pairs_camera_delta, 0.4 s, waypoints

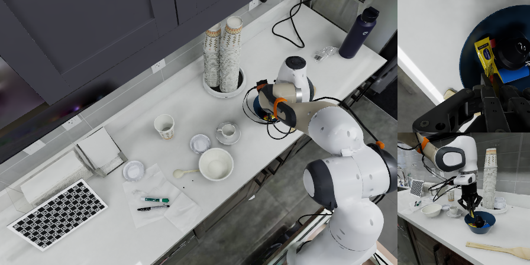R 350 -101 1283, 5 41 91, -9 -91 42, 7. Camera 1241, -5 -44 -90

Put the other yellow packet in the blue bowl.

position x=-1 y=+2 z=+17 rotation rx=-1.7 ry=-1.0 rz=-0.6 grip=-7
